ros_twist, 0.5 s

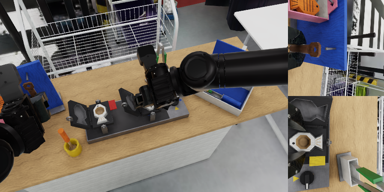R 545 -63 187, 40 -1 -91, -1 -100 1, 47. L 609 271 281, 79 10 -60, 12 -99 0, 16. Camera 155 77 835, 53 -17 -83, -30 -95 0

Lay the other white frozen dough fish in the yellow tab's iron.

right_twist: {linear: {x: -0.001, y: -0.003, z: 0.032}, angular: {x: 0.00, y: 0.00, z: 0.00}}
right_gripper: {position: 0.048}
left_twist: {linear: {x: 0.000, y: 0.000, z: 0.000}, angular: {x: 0.00, y: 0.00, z: 0.00}}
left_gripper: {position: 0.000}
